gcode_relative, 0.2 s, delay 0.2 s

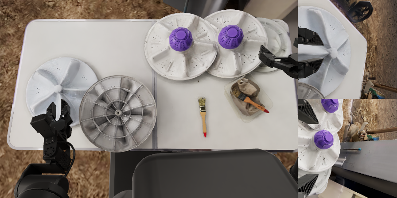R 480 -338 258, 78 19 -59, 25 -97 2, 108. L 277 412 80, 79 30 -53, 35 -94 -1, 33. Camera 148 57 892, 20 1 -98, 4 -100 0

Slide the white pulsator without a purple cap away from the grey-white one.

T2 G91 G1 X1.4 Y0.3 Z-6.9 A0.0 B0.0 C0.0 S32.1
